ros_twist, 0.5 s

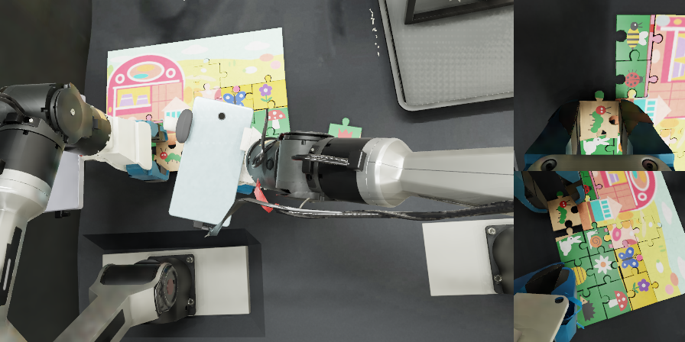R 175 132 29, 29 45 -84, 93 -33 14, 0. L 203 251 30, 11 2 -99, 99 -5 11, 45. Camera 1 0 703, 23 14 -96, -9 -98 -16

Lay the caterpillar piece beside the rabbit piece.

right_twist: {linear: {x: -0.001, y: 0.001, z: 0.000}, angular: {x: 0.00, y: 0.00, z: 0.00}}
right_gripper: {position: 0.000}
left_twist: {linear: {x: 0.000, y: 0.002, z: 0.000}, angular: {x: 0.00, y: 0.00, z: 0.00}}
left_gripper: {position: 0.040}
